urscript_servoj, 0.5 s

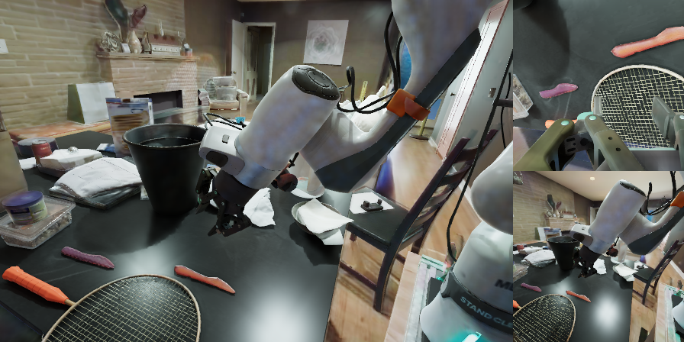R joints -29 -6 47 -150 -64 177 0, 478 216 212, 54 6 -84, -84 12 -53, 51. Camera 159 505 522, 52 -74 -41, -80 -59 6
servoj([-0.5064, -0.1031, 0.8282, -2.6148, -1.1249, 3.0882, -0.0019])
rq_move(110)

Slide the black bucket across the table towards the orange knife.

servoj([-0.0081, -0.1244, 0.2857, -2.5418, -0.2538, 2.9032, -0.9333])
rq_move(107)
